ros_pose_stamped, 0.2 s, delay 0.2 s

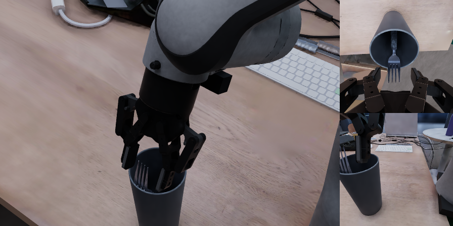R 250 147 190, -12 45 -89, -98 -17 5, 54. Camera -107 412 802, 51 -44 -74, -66 -76 0
pose: {position: {x: 0.2502, y: 0.1470, z: 0.1902}, orientation: {x: -0.739, y: 0.631, z: 0.195, w: 0.134}}
gripper: {position: 0.0543}

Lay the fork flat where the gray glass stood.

pose: {position: {x: 0.2525, y: 0.1485, z: 0.1889}, orientation: {x: -0.745, y: 0.625, z: 0.188, w: 0.135}}
gripper: {position: 0.0544}
